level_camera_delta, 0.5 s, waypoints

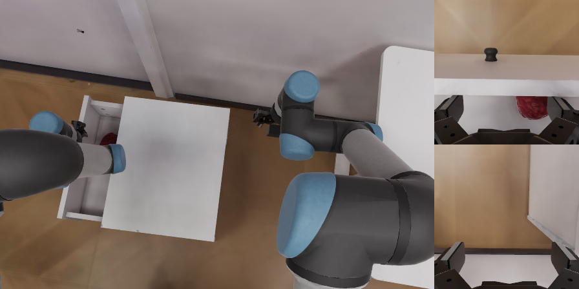R 171 1154 326, -8 100 -5, -99 -7 12, 85. L -436 1289 287, 0 100 0, 13 0 99, 85. Camera 989, 0 97 23, 100 0 0

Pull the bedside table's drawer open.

R500500500500500500499 L470504499499500500501
